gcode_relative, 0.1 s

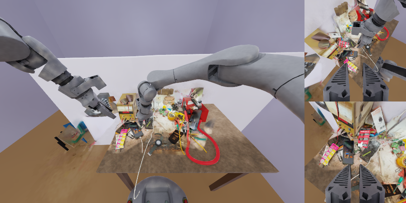R 494 97 144, 21 13 -97, 54 -84 0, 33. L 414 261 331, 24 -33 -92, -81 -59 0, 59. Base. Camera 54 26 663, 82 0 -58, -1 -100 -2

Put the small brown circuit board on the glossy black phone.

M2
